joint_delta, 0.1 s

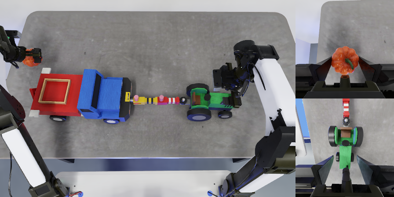R joints -1 100 91 -77 -9 -88, 333 -287 141, 0 14 -99, 100 -5 0, 71. L joints 23 139 127 -49 14 22, 553 492 72, 49 -4 -87, -5 -100 2, 78. Camera 9 -5 835, 41 -1 -91, -1 -100 1

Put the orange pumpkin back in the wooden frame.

R500500500500500500501 L499417464472526459481
